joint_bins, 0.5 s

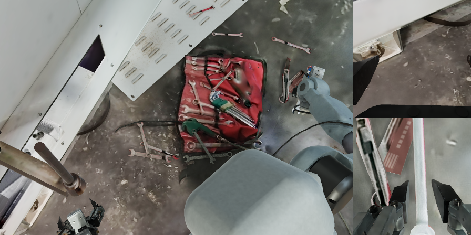R joints -79 48 37 63 88 -25 33, 251 -693 45, 18 -36 -92, -89 -46 0, 29. L joints 92 -75 -28 -116 -11 31 0, 419 210 242, 80 -12 -59, -15 -99 -1, 101. Camera 28 140 1587, 28 -25 -93, -66 -75 0

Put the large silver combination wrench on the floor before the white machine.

120 121 126 138 141 131 134 0 128 128 128 128 128 128 128 255
